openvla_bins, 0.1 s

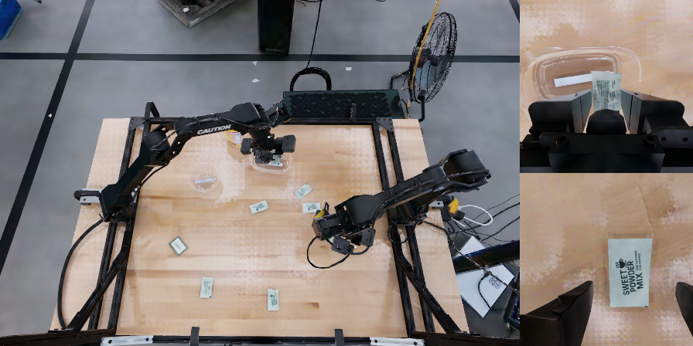R 247 191 996, -1 40 92, -94 -32 13, 56. L 51 -60 1070, 36 44 82, 92 -2 -39, 31. Camera 1020, 0 -41 -91

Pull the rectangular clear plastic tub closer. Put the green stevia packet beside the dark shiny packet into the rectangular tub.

128 130 130 129 127 128 179 129 130 131 128 129 129 87
